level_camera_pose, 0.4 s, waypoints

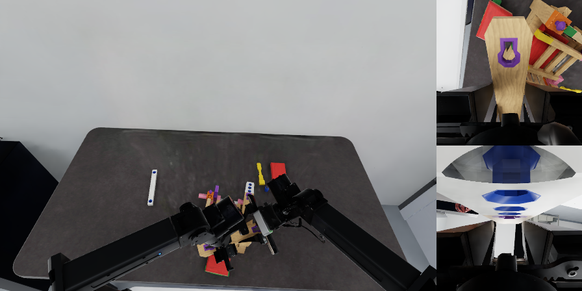R 74 675 244, -79 58 -22, 33 8 -94, 38. L 34 687 231, 32 93 18, -31 -8 95, 41. Camera 886, 1 75 66, 100 -2 0
R518669311421558478533508406038 L508672308532593518469492595041

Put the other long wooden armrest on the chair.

R518669311421558478533508406056 L508672308532593518469492595000
